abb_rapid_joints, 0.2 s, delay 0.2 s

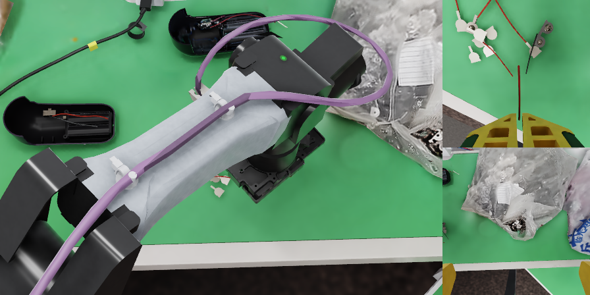R joints -13 78 98 -83 -6 -10, 277 -277 307, 46 -1 -89, -2 -100 -1, 93. L joints -47 116 91 -66 0 -85, 260 -47 70, -1 1 -100, 61 -79 -1, 0. Camera 18 1 856, 33 0 -94, -3 -100 -1
T_ROB_R: MoveAbsJ [-12.8,77.7,98.2,-83.4,-5.5,-10.0], vmax, fine, tool0;
T_ROB_R: g_MoveTo 93.0;
T_ROB_L: MoveAbsJ [-46.7,115.8,91.0,-65.7,-0.1,-84.7], vmax, fine, tool0;
T_ROB_L: g_MoveTo 0.0;

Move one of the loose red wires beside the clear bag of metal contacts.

T_ROB_L: MoveAbsJ [-53.6,122.7,100.6,-68.2,-0.5,-53.6], vmax, fine, tool0;
